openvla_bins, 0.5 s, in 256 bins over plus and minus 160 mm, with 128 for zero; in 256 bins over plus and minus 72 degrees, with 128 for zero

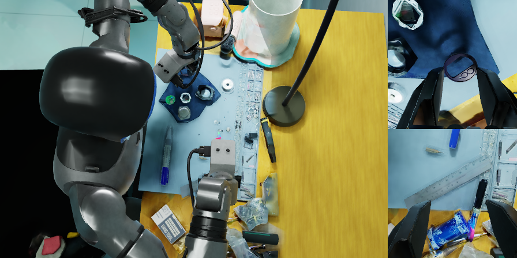R 53 112 832, 0 -1 100, 100 6 0, 54. L -18 -157 952, -1 26 97, -66 -72 19, 32. Camera 915, 0 -27 -96

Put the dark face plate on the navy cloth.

128 128 128 128 128 128 167 128 130 135 128 128 128 59
